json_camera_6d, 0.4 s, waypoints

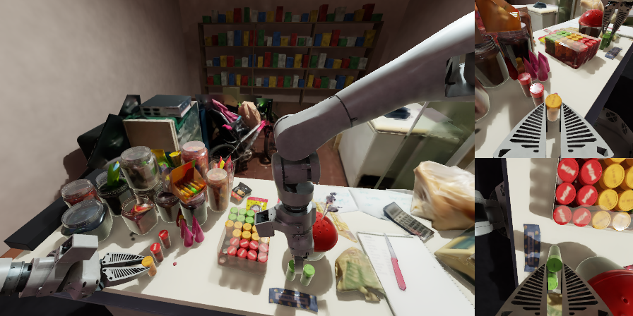R 170 301 544, 18 84 51, 11 -53 84, 26. L -274 312 554, 64 30 71, 56 44 -70, 25. Base. Camera 627, 0 -84 -54
{"right": {"position": [0.170, 0.301, 0.544], "rotation": [-0.976, 0.096, 0.193, 0.113, -0.535, 0.837], "gripper": 0.026}, "left": {"position": [-0.274, 0.312, 0.554], "rotation": [0.526, -0.843, -0.112, 0.562, 0.444, -0.698], "gripper": 0.025}, "base": [0.000, 0.000, 0.000]}

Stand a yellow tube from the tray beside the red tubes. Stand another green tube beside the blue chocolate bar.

{"right": {"position": [0.168, 0.301, 0.544], "rotation": [-0.978, 0.094, 0.189, 0.110, -0.537, 0.836], "gripper": 0.021}, "left": {"position": [-0.274, 0.311, 0.554], "rotation": [0.528, -0.841, -0.114, 0.561, 0.447, -0.697], "gripper": 0.020}, "base": [0.000, 0.000, 0.000]}
